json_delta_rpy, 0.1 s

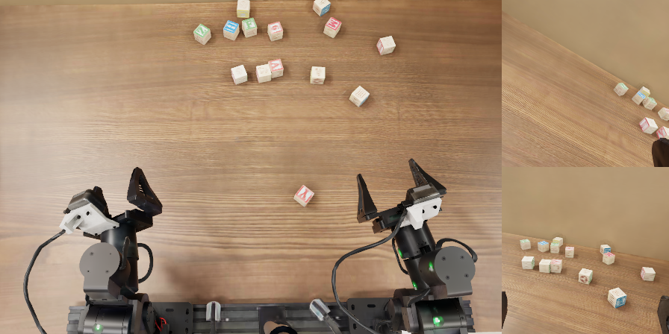R 238 -201 203, 96 26 1, 26 -96 6, 91. L 238 273 170, 98 15 -15, 20 -87 45, 91. Camera 29 33 893, 31 0 -95, -2 -100 -1

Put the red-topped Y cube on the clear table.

{"right": {"position": {"x": 0.3, "y": 3.9, "z": -3.5}, "rotation": {"roll": -1.7, "pitch": 2.7, "yaw": 0.8}, "grip": 0.59}}
